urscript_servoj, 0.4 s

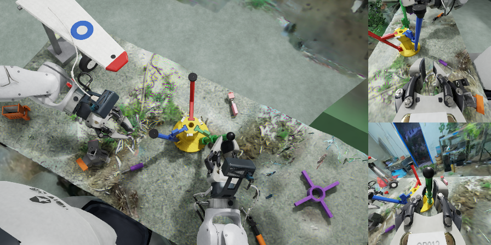R joints -90 -27 46 -113 -21 8 -27, 447 -178 135, 90 43 3, 41 -84 -36, 15. L joints 39 -39 -1 -92 52 -36 19, 352 54 92, 1 -94 -34, -100 -2 0, 17. Camera 176 -213 956, 30 17 -94, 48 -88 0
servoj([-1.5719, -0.4650, 0.7951, -1.9730, -0.3605, 0.1448, -0.4773]) # right
rq_move(225) # right
servoj([0.6860, -0.6780, -0.0135, -1.6088, 0.9066, -0.6253, 0.3384]) # left
rq_move(222) # left

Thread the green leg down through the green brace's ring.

servoj([-1.5665, -0.4903, 0.7825, -1.9486, -0.3809, 0.1402, -0.4831]) # right
rq_move(255) # right
rq_move(223) # left
